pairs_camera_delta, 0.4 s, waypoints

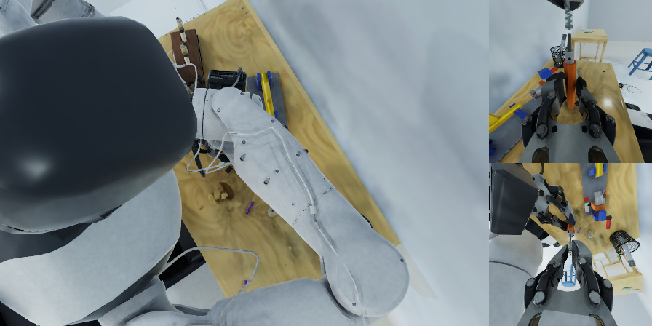R -23 -28 1157, 1 16 99, 100 7 -3, 7. L -25 -15 1258, 71 69 -11, -70 71 -11, 18. Camera 1359, 0 -16 -99

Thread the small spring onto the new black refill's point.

R: position x=+0 y=+1 z=+1 rotation rx=-0.1 ry=+0.0 rz=-0.1 grip=+27 | L: rotation rx=+0.1 ry=-0.1 rz=+0.0 grip=-18
